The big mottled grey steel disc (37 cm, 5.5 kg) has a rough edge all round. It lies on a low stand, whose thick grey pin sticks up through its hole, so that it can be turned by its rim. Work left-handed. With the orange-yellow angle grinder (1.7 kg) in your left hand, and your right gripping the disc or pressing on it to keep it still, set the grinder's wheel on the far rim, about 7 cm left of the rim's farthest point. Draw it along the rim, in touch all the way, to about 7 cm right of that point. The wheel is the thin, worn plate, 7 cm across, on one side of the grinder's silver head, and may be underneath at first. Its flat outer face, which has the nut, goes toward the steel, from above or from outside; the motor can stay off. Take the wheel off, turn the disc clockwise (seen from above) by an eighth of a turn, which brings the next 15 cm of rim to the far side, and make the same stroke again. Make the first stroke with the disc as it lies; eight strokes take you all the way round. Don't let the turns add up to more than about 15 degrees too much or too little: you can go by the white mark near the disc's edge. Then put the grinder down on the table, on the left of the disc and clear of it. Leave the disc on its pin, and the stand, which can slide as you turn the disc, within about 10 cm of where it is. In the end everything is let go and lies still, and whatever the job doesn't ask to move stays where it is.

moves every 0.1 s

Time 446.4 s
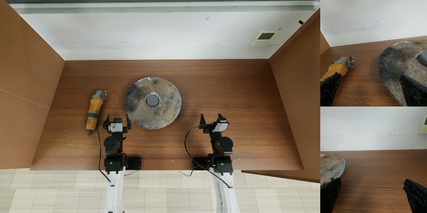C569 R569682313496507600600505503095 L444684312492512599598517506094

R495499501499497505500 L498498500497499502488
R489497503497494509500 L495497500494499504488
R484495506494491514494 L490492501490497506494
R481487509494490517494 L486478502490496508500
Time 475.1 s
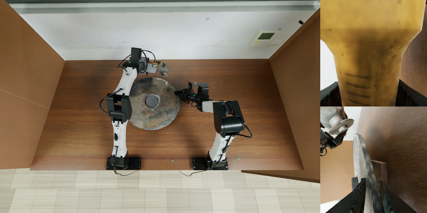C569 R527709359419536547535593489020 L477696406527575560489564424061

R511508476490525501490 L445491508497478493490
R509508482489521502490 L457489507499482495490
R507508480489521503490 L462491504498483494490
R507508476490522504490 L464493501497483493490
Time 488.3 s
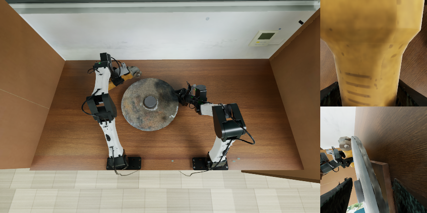C569 R524708357422540548532592476061 L432707386512595530555519418061

R493501497509483500500 L500504499
R493502499507484500500 L500504499
R494503499506485500500 L500504499
R494502500507485501500 L500504499
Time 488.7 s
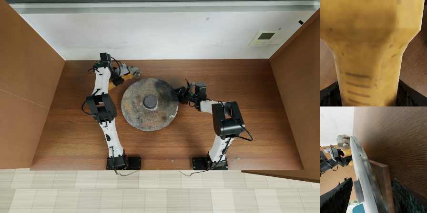C569 R523708359420541544534591476061 L432707386512595530555519418061

R495502500508486501500 L501504499
R495502498507486501500 L501504499
R496502495507487501500 L500504499
R496500493508488501500 L500504499
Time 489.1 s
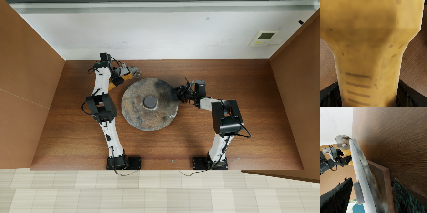C569 R523709361419542542535591476061 L432707386512595530555519418061

R496501492508488502500 L500504499
R496501492508488502500 L500504499
R496501492508489502500 L500504499
R496500492508490501500 L500503499
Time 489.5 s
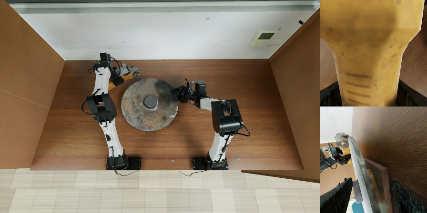C569 R523710360418541539535591478061 L432707386512595530555519418061

R496497494507491501500 L500503499
R496497495507493501500 L500503499
R498498497505495500500 L501502499
R499499498503498500500
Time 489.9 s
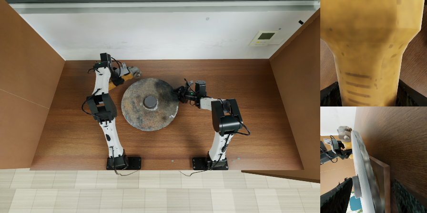C569 R522709359415537536535593486061 L432708386512595530555518418061

hold
hold
hold
R501502500499501500460 L506502494498506497490
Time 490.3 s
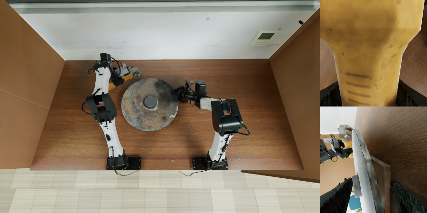C569 R522709359414537536535593487051 L432708386512595529555518418061

R501502500499500500460 L513502488497512495490
R501502499499500499460 L521503486496515493490
R500500500499500500476 L526503489497515492490
R500500500498501500477 L526501494499513493490
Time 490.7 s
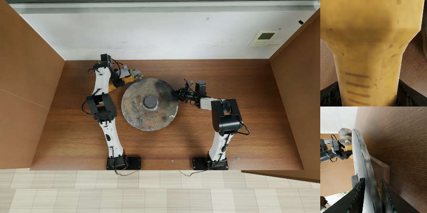C569 R522709359414537536535593489023 L434709383518595524547513413061

R500500500498501500477 L526501498501511494490
L531499504504514495490
L537496509507517496490
L546493516511521497490
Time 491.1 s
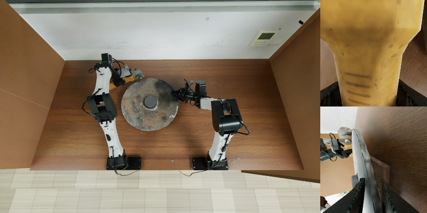C569 R522709359414537536535593489023 L436708386517594528541519411061

L553490521513524498490
L556488520514526499490
L556487519514527500490
L558486517515527500490
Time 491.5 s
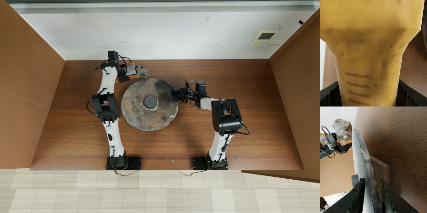C569 R522709359414537536535593489023 L445705393518590539523535409061

L560485516515527500490
L562485513513527500490
L560486509512525500490
L555487507511523500490
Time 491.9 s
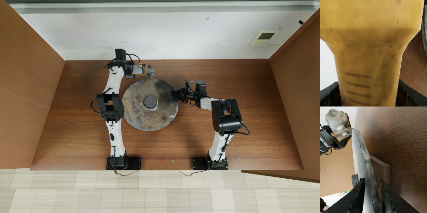C569 R522709359414537535535593488023 L457702399522585548503548412061

L558487505510523499490
L561487502509523499490
L563487500509523498490
L566487498509524498490
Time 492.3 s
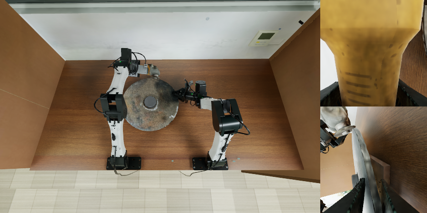C569 R522709359414537535535593488023 L466700402525582552490555417061

L569488495509525498490
L568490493508524498490
L564492491506522498490
L542486496506514497490
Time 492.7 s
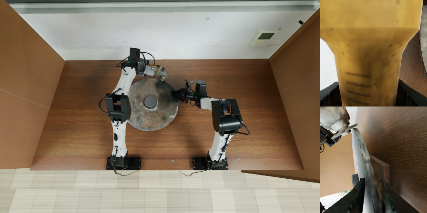C569 R522709358414537535535593488023 L480698402532578553475561425061

L521479503506505496490
R502501504498504499490 L502475511507497493490
R503502505496506499490 L489469520509490490490
R506503501496510499490 L477471521507485490490
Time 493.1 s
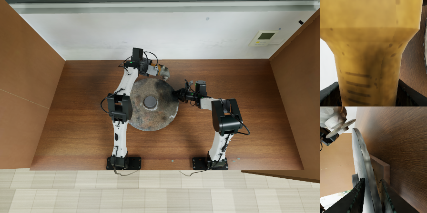C569 R523709358414536535534593488023 L483696404535575556476565427061

R508504496496515499490 L465477517503481490490
R511505490495520498490 L454485510499479492490
R513506483493523498490 L449488507498478493490
R511506484491519500490 L459489505499482495490
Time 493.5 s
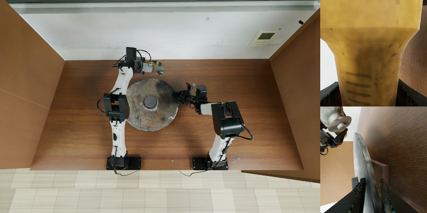C569 R524709356420536548534593488021 L471697406529576559493563422061

R510507484491520501490 L461491500497483495490
R510507482492522501490 L463491497497483494490
R510507482491522502490 L470489497498486494490
R510507479490523503490 L466490494497485494490
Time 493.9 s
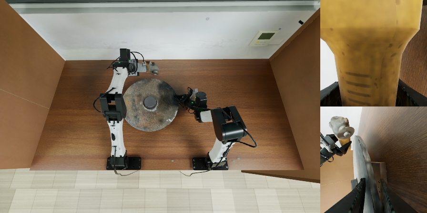C569 R526709352429536560533593483021 L461701404522580555506555417061

R509506478491523503490 L461489491496483494490
R509506478491523504490 L461489491496483494490
R507506474492525505490 L462489489496483495490
R506506470493528506490 L466487489497484495490
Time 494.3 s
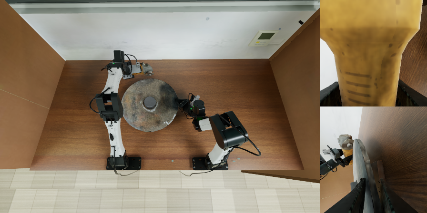C569 R527709345443537574531593477021 L450705400517585549520546414061

R504505465493529507490 L470487488497484495490
R501504463494529509490 L473486486496485495490
R497503463494526510490 L475485485496485495490
R493502464495524510490 L476483485496485495490
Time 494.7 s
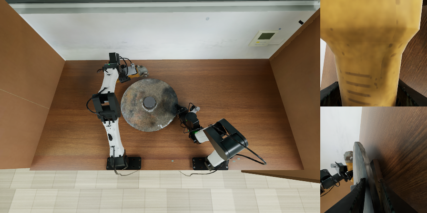C569 R527709335466537587523592470021 L442709395514590542534535413061

R489501466496520511490 L476484484496485495490
R486501468497516511490 L476485483496484495490
R479502470496509510490 L474487478494484495490
R473503470496502509490 L471489472492484495490
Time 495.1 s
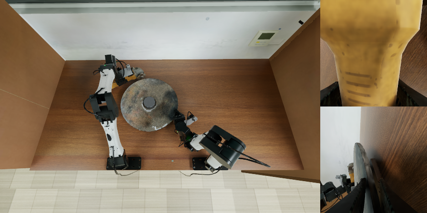C569 R525709327485536592515593466021 L436713389513593533547524415061

R475502478496497508490 L479486478495488497490
R478502485496493508490 L486480489500492498490
R472503486495485506540 L494474498504496499490
R465504484494478505540 L500472500505498499490
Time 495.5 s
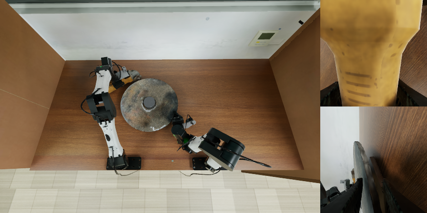C569 R522709324485537592509593464044 L430715385512595528554518418061

R469501491495472503531 L502472500505499499490
R481500500499469498500 L503472500505499499490
R491499508502467496500 L502473500505499499490
R494502508503464492500 L502474501505500499490
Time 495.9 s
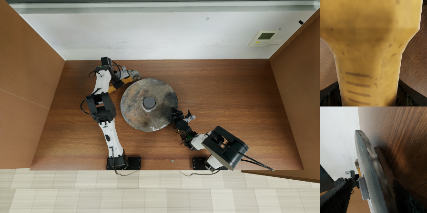C569 R520706328468536587505593463061 L431714384512595529555518418061

R495507507503461489500 L502476502505500500490
R493506508505460490500 L501482502504500500490
R489503512507459491500 L500492501
R487502515508458492500 L500503500
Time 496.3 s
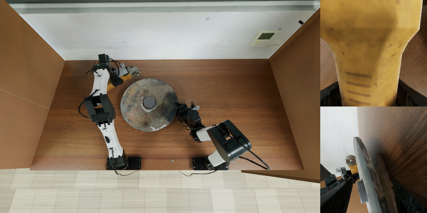C569 R525707338451538579514592464061 L431706385512593534555522419061

R485500515509458493500 L500510499
R485499515510458494500 L499511499
R483498514511459494500 L499510499
R484498514512461495500 L499509500
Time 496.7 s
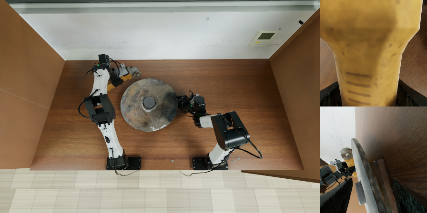C569 R525708349434541563525591467061 L431706385513593534555522419061

R485497504513468497500 L499509500
R486497502513471498500 L499509500
R487501501511473498500 L499508500
R489502505511475498500 L499508500
